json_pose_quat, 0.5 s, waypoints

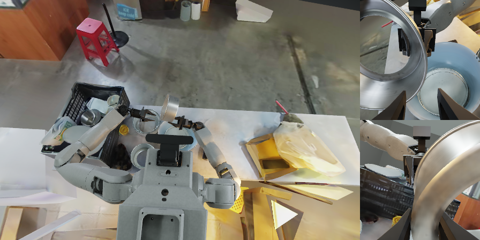R 507 45 279, 1 95 32, 93 -13 35, 30. L 506 156 304, -2 -94 -35, -94 14 -32, 35. Camera -128 -48 1467, 47 2 -88, 5 -100 1
{"right": {"position": [0.507, 0.045, 0.279], "rotation": [0.454, -0.332, -0.481, -0.673], "gripper": 0.030}, "left": {"position": [0.506, 0.156, 0.304], "rotation": [0.333, 0.465, -0.678, 0.461], "gripper": 0.035}}

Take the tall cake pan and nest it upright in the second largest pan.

{"right": {"rotation": [0.454, -0.331, -0.480, -0.674], "gripper": 0.000}, "left": {"position": [0.500, 0.151, 0.312], "rotation": [0.335, 0.459, -0.670, 0.477], "gripper": 0.036}}
